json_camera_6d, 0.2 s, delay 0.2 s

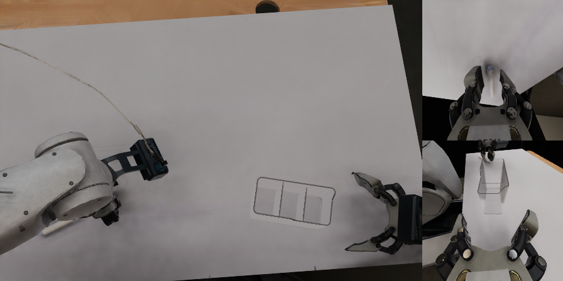R 230 122 858, -96 -8 27, 15 -96 25, 101. L -182 108 907, 1 25 97, 46 86 -22, 36. Camera 921, 0 -25 -97
{"right": {"position": [0.230, 0.122, 0.858], "rotation": [-0.240, -0.277, -0.930, 0.152, -0.957, 0.246], "gripper": 0.101}, "left": {"position": [-0.182, 0.108, 0.907], "rotation": [0.889, -0.444, 0.109, 0.457, 0.861, -0.225], "gripper": 0.036}}

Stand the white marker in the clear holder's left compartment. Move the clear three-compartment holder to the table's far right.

{"right": {"position": [0.230, 0.122, 0.858], "rotation": [-0.242, -0.277, -0.930, 0.151, -0.958, 0.245], "gripper": 0.100}, "left": {"position": [-0.184, 0.109, 0.916], "rotation": [0.890, -0.442, 0.112, 0.456, 0.862, -0.222], "gripper": 0.035}}
